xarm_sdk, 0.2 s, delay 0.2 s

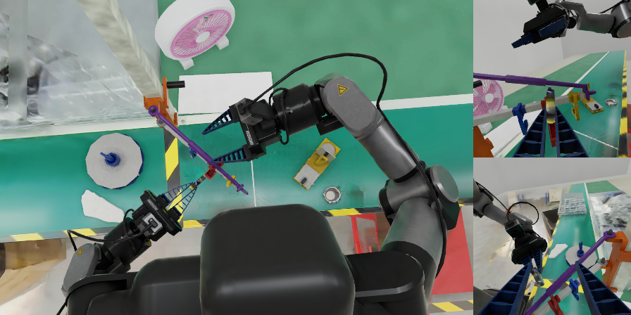R 301 40 316, -26 92 -28, 96 23 -13, 61. L 224 103 209, 58 -81 8, -79 -59 -14, 11. Camera 129 3 1147, 17 -1 -99, -8 -100 0
right.set_servo_cartesian([300.7, 40.4, 315.7, -155.5, -71.8, 79.9])
right.set_gripper_position(517)
left.set_servo_cartesian([224.3, 103.0, 209.4, -59.7, -80.4, -174.0])
left.set_gripper_position(91)

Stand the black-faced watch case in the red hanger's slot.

right.set_servo_cartesian([300.7, 40.2, 315.5, -155.5, -71.8, 80.0])
right.set_gripper_position(518)
left.set_servo_cartesian([216.7, 114.1, 192.2, -46.2, -84.9, -182.0])
left.set_gripper_position(0)
